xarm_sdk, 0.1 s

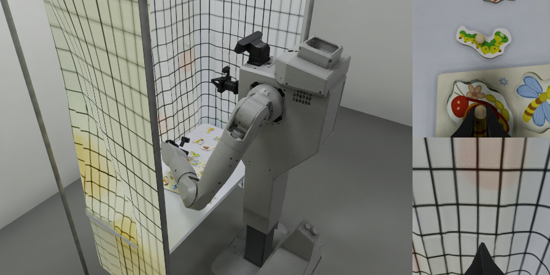R 508 -241 409, 100 2 -2, 2 -100 0, 0. L 503 33 30, 4 -65 -76, -100 -6 0, 11. Camera -586 1283 1305, 49 -66 -56, -80 -60 0
right.set_servo_cartesian([507.7, -241.0, 409.4, 177.0, -88.7, 4.4])
right.set_gripper_position(0)
left.set_servo_cartesian([502.8, 33.1, 29.8, -179.9, -40.4, -86.5])
left.set_gripper_position(104)

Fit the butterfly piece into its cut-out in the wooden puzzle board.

right.set_servo_cartesian([507.6, -240.7, 409.4, 177.3, -88.7, 4.1])
left.set_servo_cartesian([504.8, 30.5, 27.0, -179.9, -40.5, -86.7])
left.set_gripper_position(0)
